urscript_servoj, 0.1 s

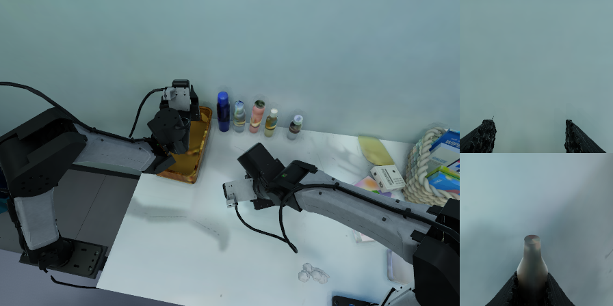R joints 54 106 70 -31 5 -63, 260 -71 60, 30 24 -92, 85 38 38, 17. L joints -41 119 60 64 -53 7, 469 174 193, 98 21 3, 21 -98 -5, 51. Camera -5 -52 710, 49 9 -87, 18 -98 0
servoj([0.9440, 1.8493, 1.2213, -0.5489, 0.0926, -1.0938]) # right
rq_move(209) # right
servoj([-0.7087, 2.0799, 1.0508, 1.1101, -0.9251, 0.1192]) # left
rq_move(117) # left

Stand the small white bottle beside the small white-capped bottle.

servoj([0.8966, 1.7432, 1.0775, -0.3479, 0.0931, -0.9702]) # right
rq_move(255) # right
rq_move(116) # left
